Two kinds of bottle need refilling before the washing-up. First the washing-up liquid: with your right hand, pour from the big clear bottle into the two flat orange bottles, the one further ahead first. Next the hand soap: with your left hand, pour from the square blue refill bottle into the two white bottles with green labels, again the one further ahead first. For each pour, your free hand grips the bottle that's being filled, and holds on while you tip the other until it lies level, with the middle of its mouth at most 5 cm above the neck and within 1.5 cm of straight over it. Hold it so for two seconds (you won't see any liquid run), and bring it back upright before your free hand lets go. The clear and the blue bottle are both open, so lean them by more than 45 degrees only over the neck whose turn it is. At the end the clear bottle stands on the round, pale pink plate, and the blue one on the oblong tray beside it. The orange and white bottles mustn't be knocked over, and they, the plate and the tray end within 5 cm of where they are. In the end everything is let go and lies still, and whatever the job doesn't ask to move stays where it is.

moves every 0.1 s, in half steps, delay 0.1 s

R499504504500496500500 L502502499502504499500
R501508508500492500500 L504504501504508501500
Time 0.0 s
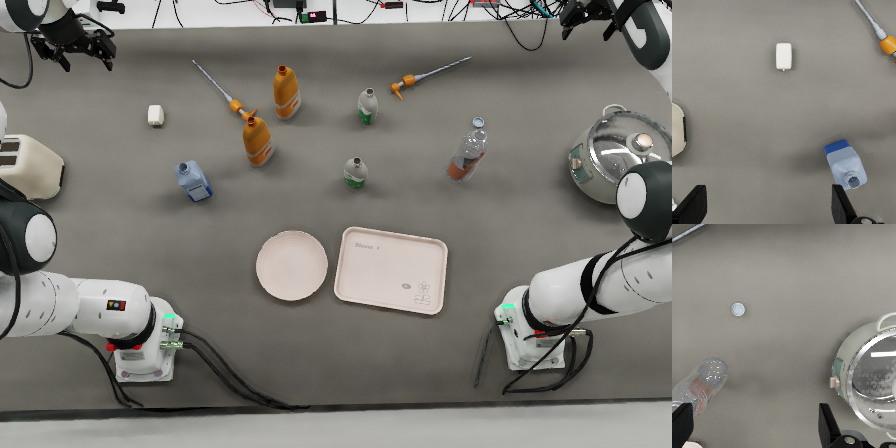C571 R637714430500600496600499495089e632659314 L361720417496600496600504504089e367657300

R500526527504474501500 L517512501514524498500
R500542546506456500500 L527518500522540497500
R496564564511438501500 L546528491532556494500
R493578574511426503500 L561532480539566490500
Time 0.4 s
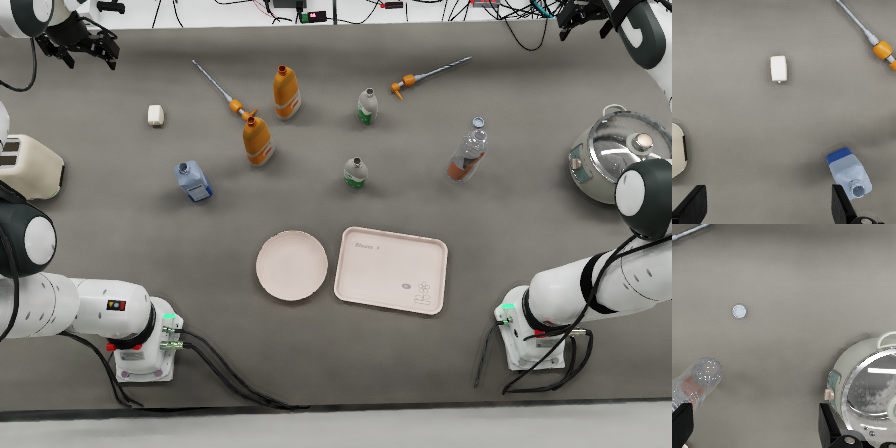C571 R637718433501600498600499509089e632660316 L362723420496600503600504493089e367657298

R486584572515422506500 L579538472545570483500
R478584568515420508500 L590542466547572476500
R472580557516422512500 L601548463548570472500
R471574547518424515500 L608552463548568467500
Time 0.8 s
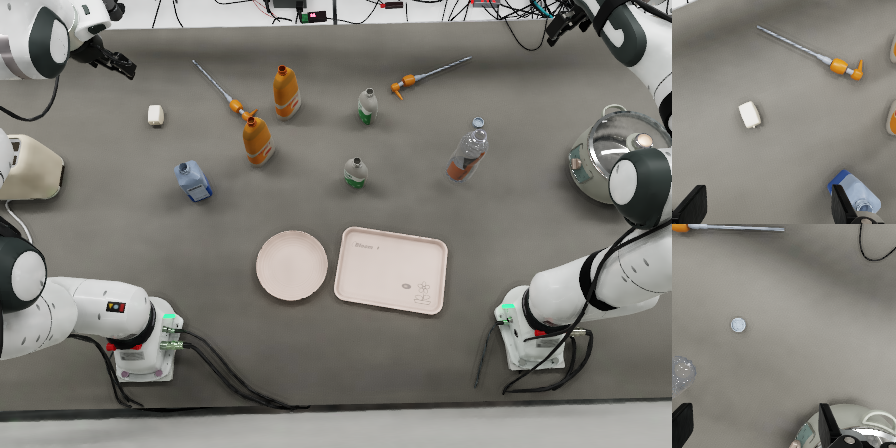C571 R635731444499600505588499547089e631661320 L373728422507597524592503460089e365657286

R471570535518428517500 L620556461547560464500
R472566524519430519500 L627556459545556462500
R471562514518434522500 L627550450540546462500
R470560505516438524500 L624544443536540463500
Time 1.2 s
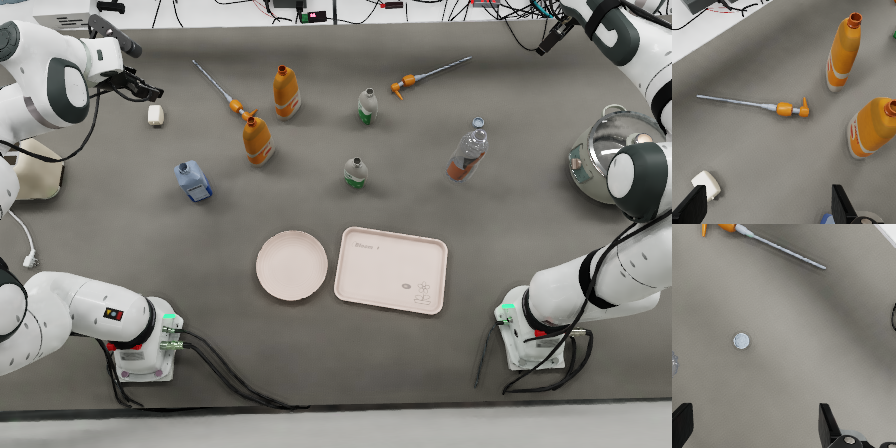C571 R632741450490599510567500574089e632662323 L388737420530588537577501437089e361657278

R472560497515440527500 L598528445528528470500
R472560490516442529500 L574516451522520476500
R473560481514444531500 L545498462513512483500
R473560475512446532500 L525488475511508488500
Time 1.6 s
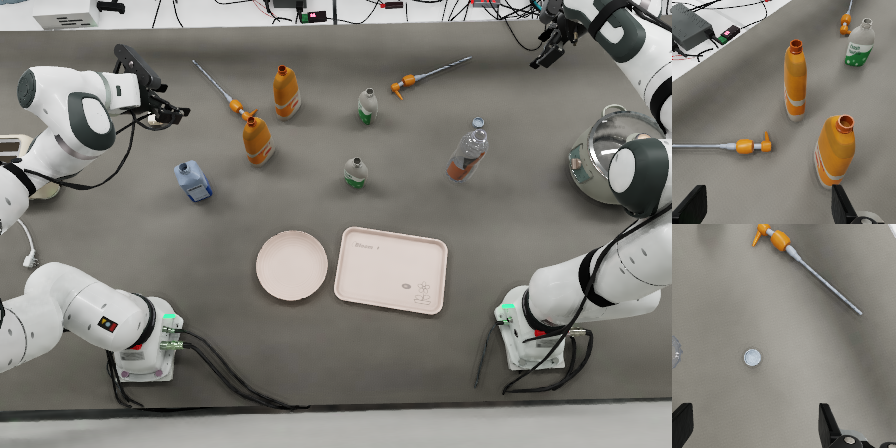C571 R627753449471595509536502593089e633663325 L404745413549576543566500425089e353659276

R471562463512446536500 L513482483508506491500
R470562453509446539500 L509482489508504491500
R466566435505444547500 L509484489506504492500
R465568425502442552500 L511486488506504492500
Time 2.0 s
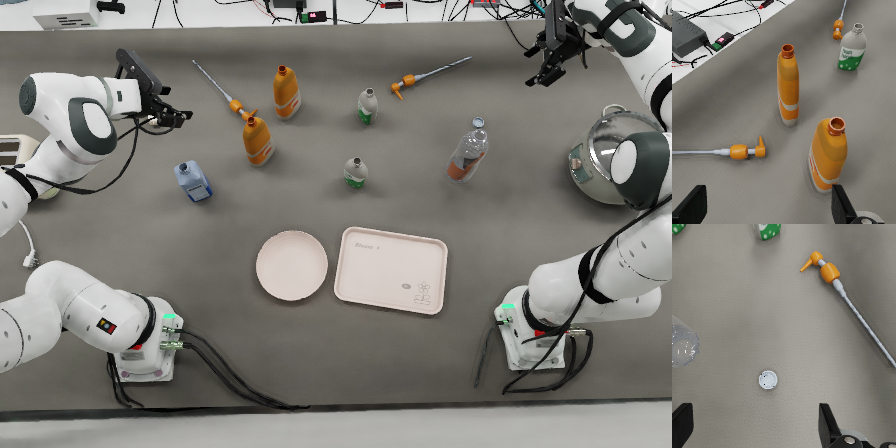C571 R623763442453588502507501600089e636665328 L405745412551575543565500424089e351659275

R461572412496444558500 L509488489504504494500
R458574404493444561500 L506490492
R451574400488448565500 L503494495
R445572402484450566500
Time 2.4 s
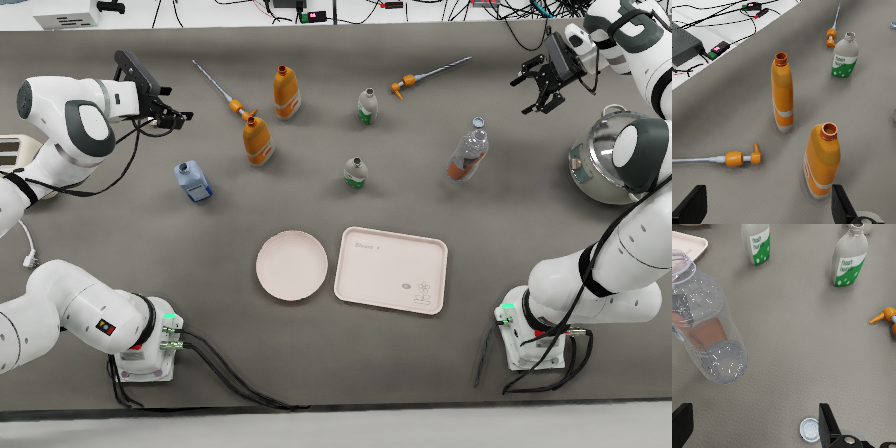C571 R619775426432571481476503597089e640670336 L407744411554572544563500423089e349660274

R443558422484460560500
R447546440483468552500
R458526469489478537500 L501502504
R471508488493486525500 L501502504
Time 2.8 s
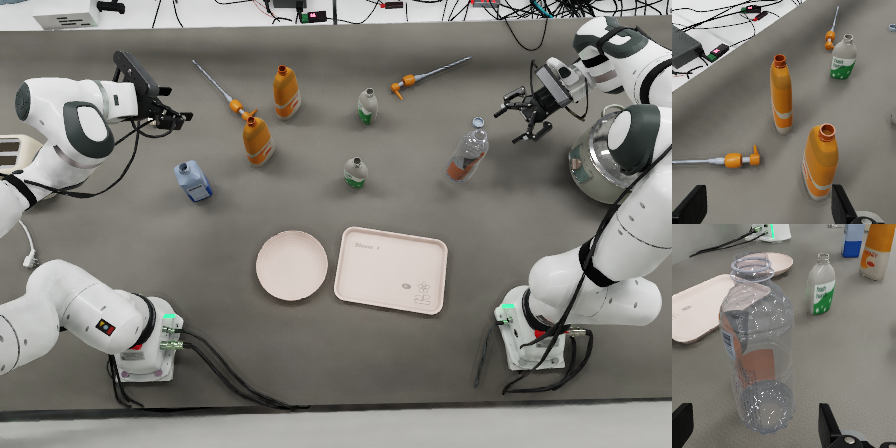C571 R611786411422547459455503589089e645679346 L407743410554572544563500422089e348660273

R485492505499494515500 L499502504
R494482513501498510500 L499502504
R498478513502500508500 L499502504
R497480511502502506500 L499502504
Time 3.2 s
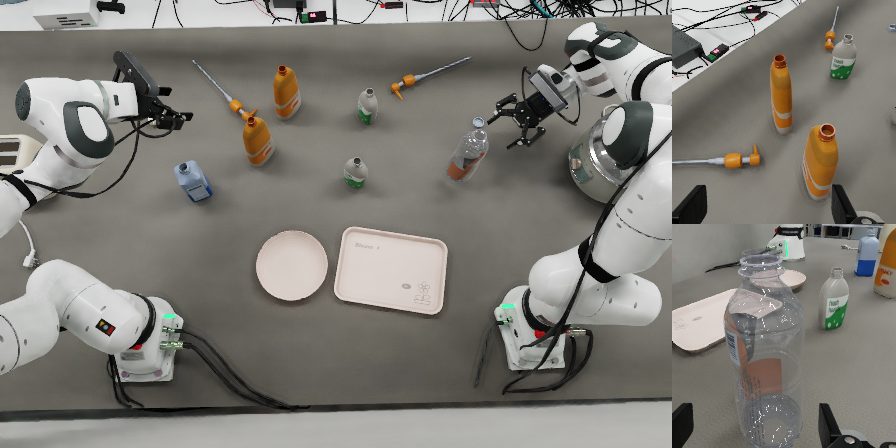C571 R609788409421541455451502587089e646683351 L407743410554572544563500422089e348660273

R497484509502502506500 L499502504
R496486508502502506500 L499502504
R498488507 L499502504
R499492504 L499502504
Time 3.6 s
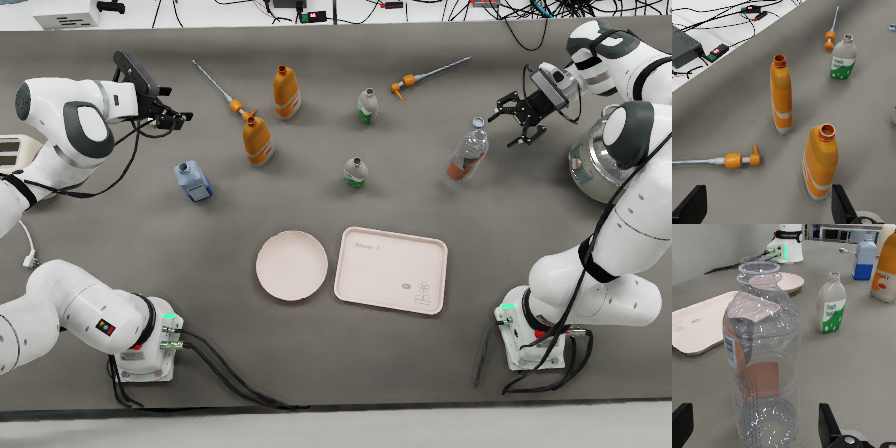C571 R608787410420540455451501587089e647683351 L407743410554572544563500422089e348660273

R499496503 L499502504
L499502504
hold
hold
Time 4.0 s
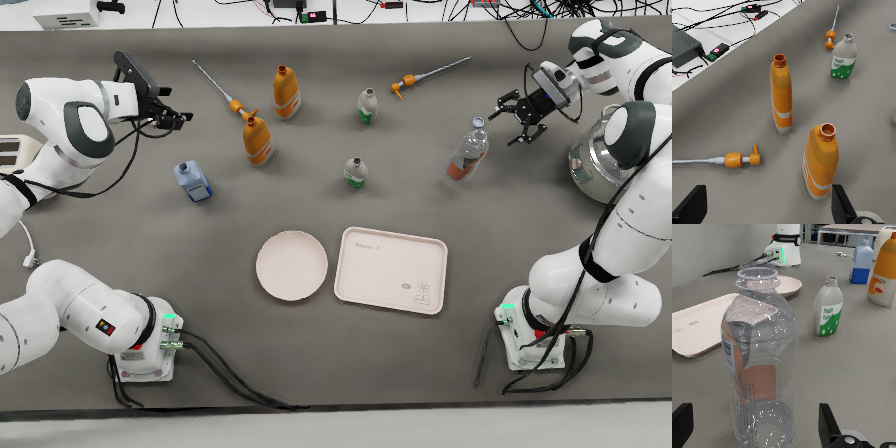C571 R608786410419539456452500588089e647683351 L407744410554572544563500423089e348660273

hold
L501496502
hold
hold
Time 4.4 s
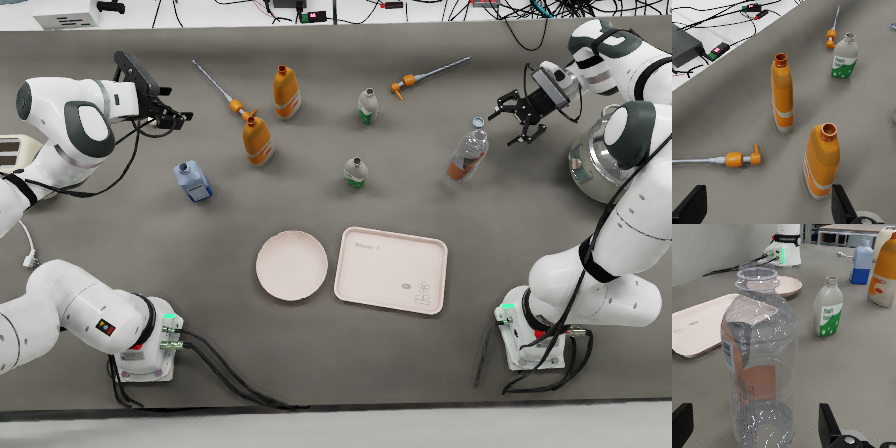C571 R608786410419539456452500588089e647683351 L406744411554572544563500423089e349660273

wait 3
R497502497 L508504504
R492504494 L512508511
R479512486 L540520538500496500500
R465518476 L565532563
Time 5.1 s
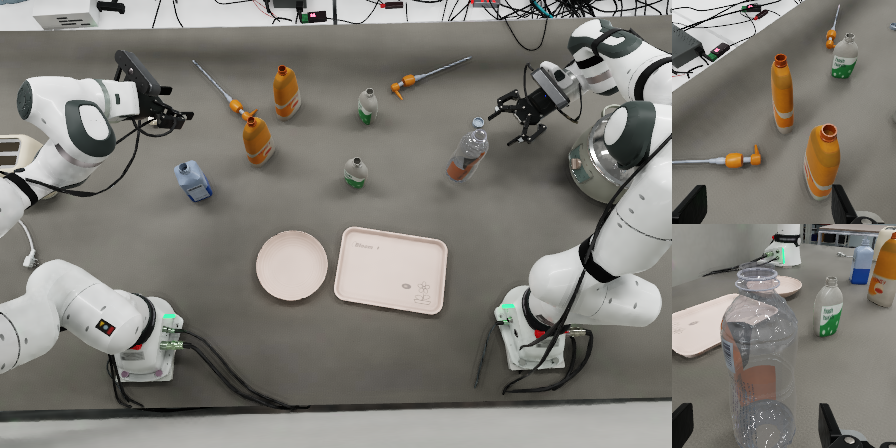C571 R608786410419539456452500588089e647683351 L407744411554572544563500423089e350660275

R450526464 L595550593501496502500
R439532455 L613566615497496505500
R439530455 L620580629498496507500
R443524455 L622586637499496509500
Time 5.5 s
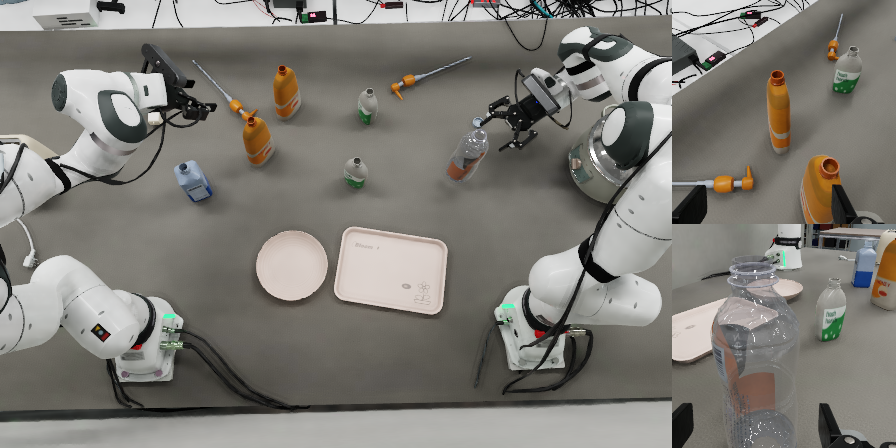C571 R602789407419537455451500587089e646683351 L422749421555571544565498424089e358658289

R453516460e490474476 L614600631501496508500
R459512465503502495500e494474475 L607610623501496508500
R462510468503502495500 L583614601502498506500
R467510469 L568614581502502506500
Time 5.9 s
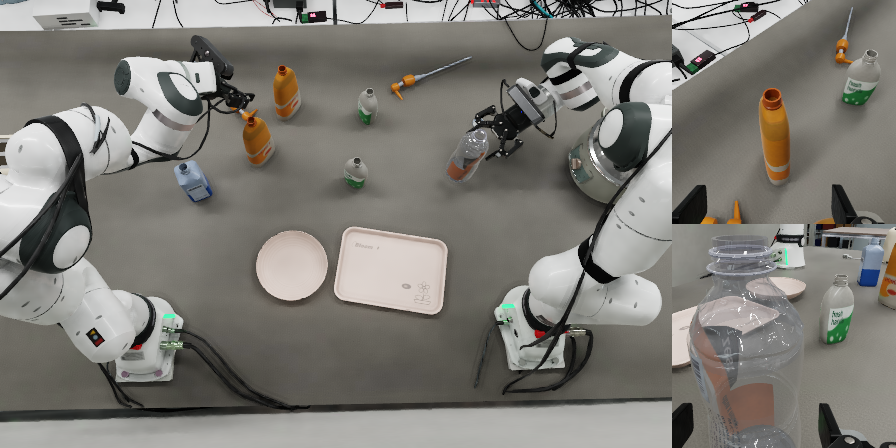C571 R594793403419537454451500587089e644682351 L439761435553573544566498425089e379660309

R469508470503504495500 L541588556
R472508471503504497500 L521558539
R477504476503504497500 L502520527
R482502478505502496500 L492496520
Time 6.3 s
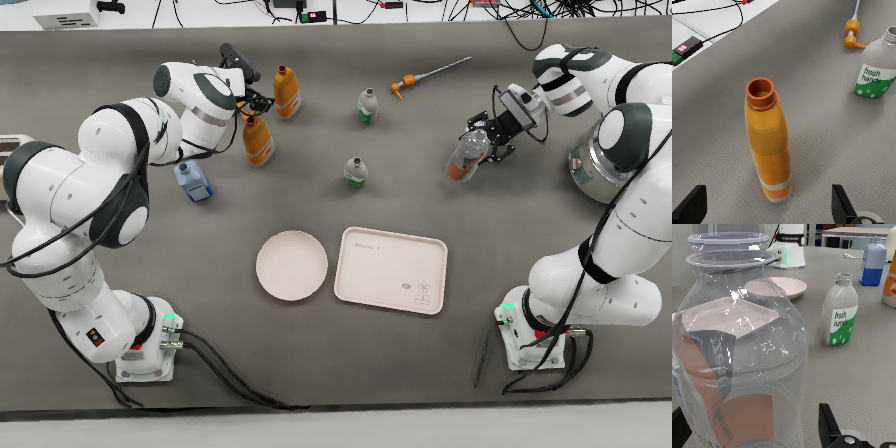C571 R589796399419537454451501587089e643682350 L450780443550575543565500424089e396669322

R488500483504502494500 L489482512
R493498485504502494500e506480479 L488480508
R496496489504502494500e506482479 L489484504
R498496488503502495500 L488486502
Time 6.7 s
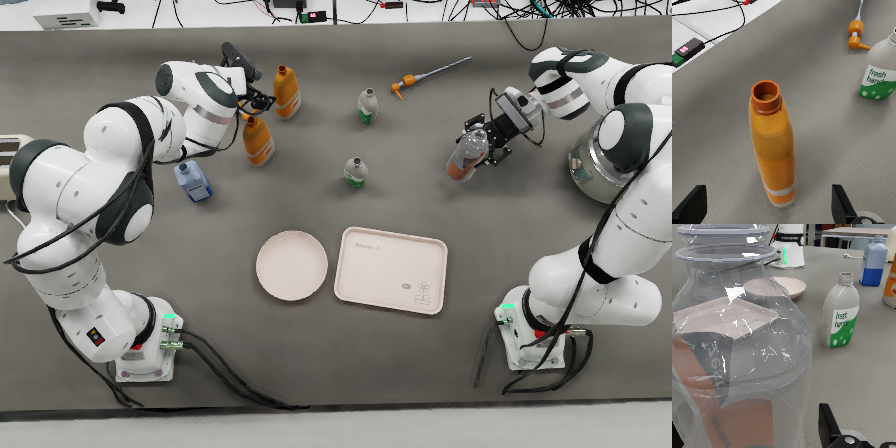C571 R587796398419537454451500587089e643681350 L450780445550575543565501424089e397670323

R505496488503502495500 L489488499
R506498487502500493500 L493488498
R505496488502500493460 L498488494
R503496491503500495460 L500492494
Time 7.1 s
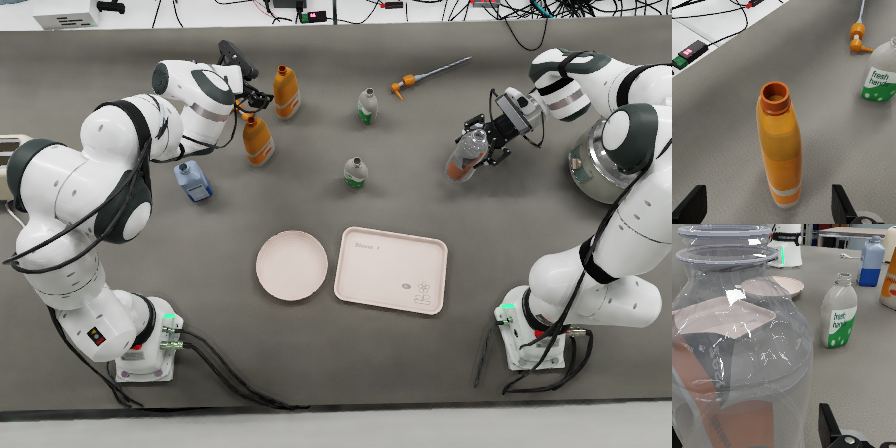C571 R587796398418537456452500588089e644681349 L448779446551574544565500424089e396670324

R504496492501498496460 L499498492
R503500495499498498460 L498502492
R503498497497498499460 L498506492
R502494499498498501460 L496506493
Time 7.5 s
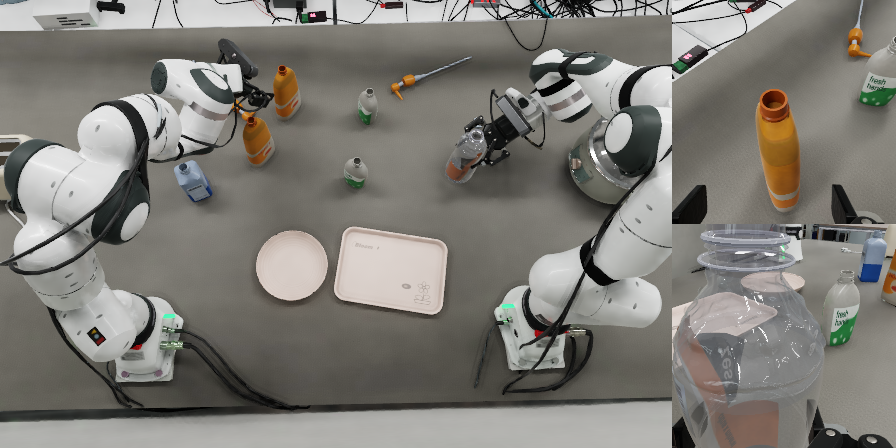C571 R587796397419540456452499588073e644679347 L449778446552574544565500424089e395670323

R502476499498498501460 L496504495
R502458499 L497502497
R501430502e506472467
R501408502e502464455
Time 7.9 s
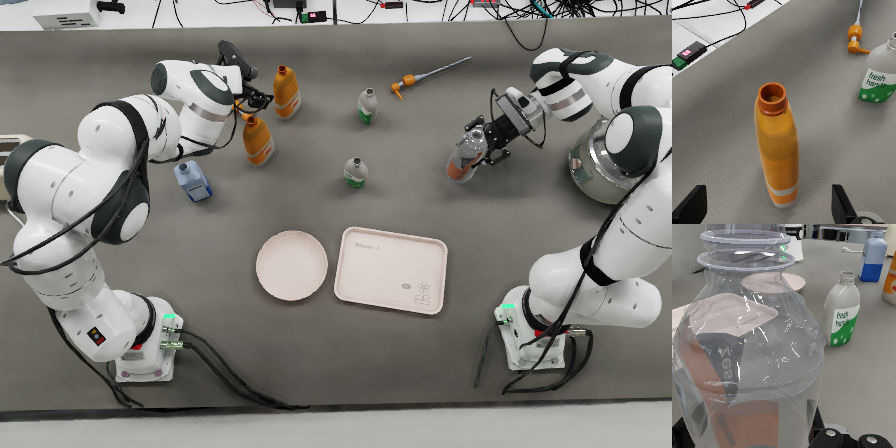C571 R587794397419540456452500588074e644678346 L448779445551574544565500424089e395670323

R484396528498506501490
R471396552498512501490
R446404587501518502490
R425406619500522506490
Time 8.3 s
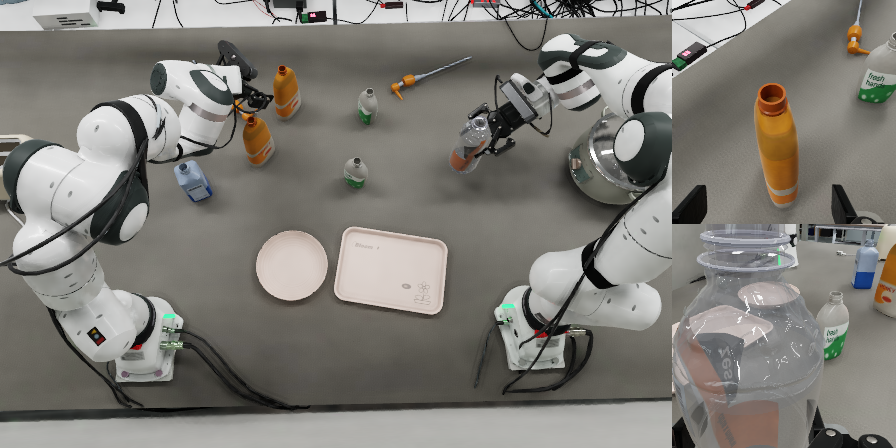C571 R585782400419542458454502589074e643673340 L448779445551574544565500424089e395669323

R412418644501524508490
R407432661501526508490
R401446669499526509490
R398458672499524509490
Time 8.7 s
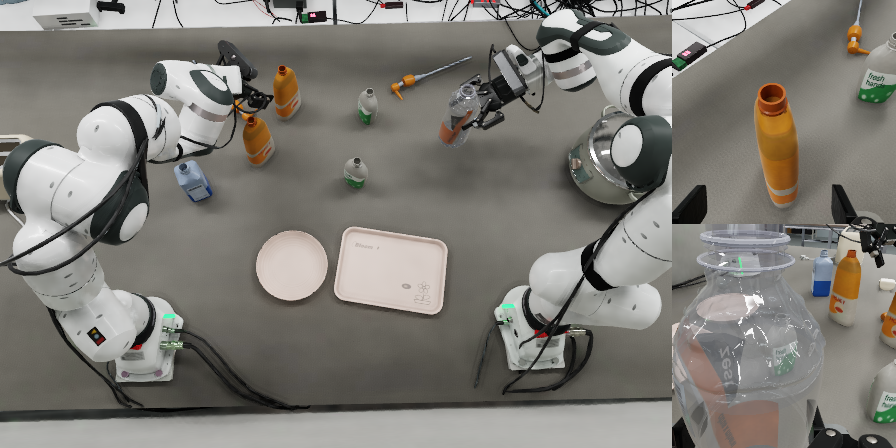C571 R575769417416543468465501594074e640672340 L448779445551574544565500424089e395669323

R393470676497524511490
R389476677498524513490
R386482672498522513490
R384486666498522513490
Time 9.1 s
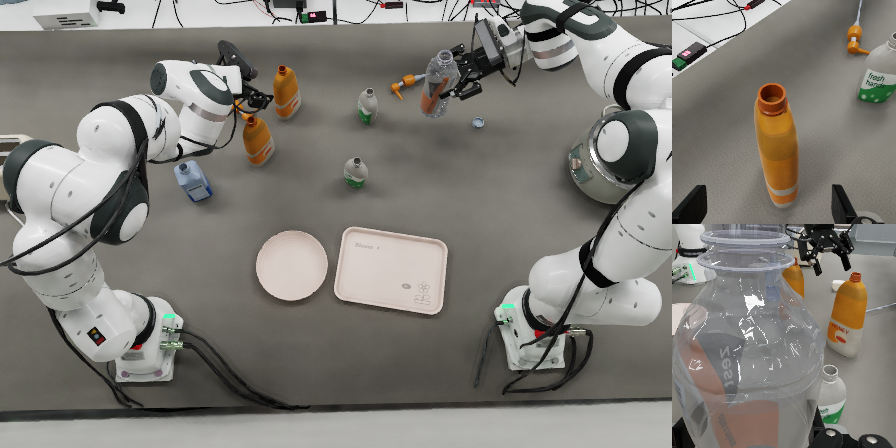C571 R561764438413544479477500597074e637677347 L448779445551574544565500424089e395669323

R397490643498518513490
R409494622497516511490
R437498590497510511490
R457498567497508511490
